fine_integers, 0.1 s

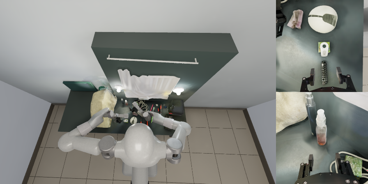R 418 110 76, 54 66 -52, 76 -64 -3, 50. L 266 218 113, 2 -31 -95, -100 -4 -1, 50. Camera 40 7 1332, 41 3 -91, 4 -100 -1
41801,10953,7645,-22017,-10035,-12106,5031,26594,21805,11250,20938,-20223,3338,4950

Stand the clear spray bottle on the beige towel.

42870,11911,7539,-21675,-10426,-12159,5020,26595,21792,11254,20925,-20219,3357,5007
